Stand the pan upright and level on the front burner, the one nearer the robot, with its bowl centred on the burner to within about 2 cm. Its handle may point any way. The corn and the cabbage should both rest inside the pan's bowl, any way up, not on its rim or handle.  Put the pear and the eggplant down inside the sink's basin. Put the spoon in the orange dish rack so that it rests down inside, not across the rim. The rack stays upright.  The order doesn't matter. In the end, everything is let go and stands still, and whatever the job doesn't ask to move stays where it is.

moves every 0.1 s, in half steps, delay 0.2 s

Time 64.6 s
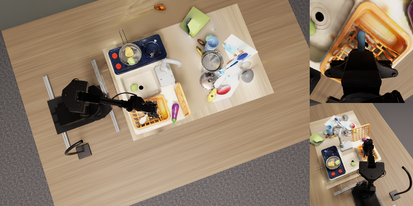C583 R494784278502600501419501558014

R494512497
R496510499
R496508499
R499504499
hold
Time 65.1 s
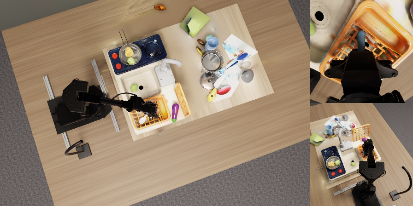C583 R494785278501600501419500558014

hold
hold
R500500500500500500514
R500500500500500500514
R499502499499500501509
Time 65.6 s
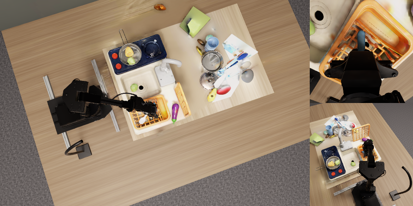C583 R494786278501600501419500558018

hold
hold
hold
R506472500501500496500
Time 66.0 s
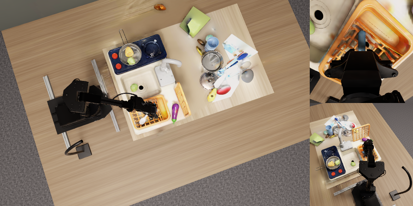C583 R494786277501600501418500558027

R513444498501502493500
R523434497504498499500
R534428497506494500500
R551440491510486501500
R562456488514478503500
R545476491511488503500
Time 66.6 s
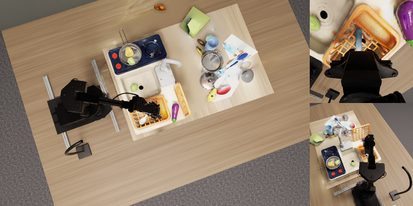C583 R497775276499600502416498554027

R547482490511488506512
R555478489513480507512
R548484491509488503506
R540486491509490503500
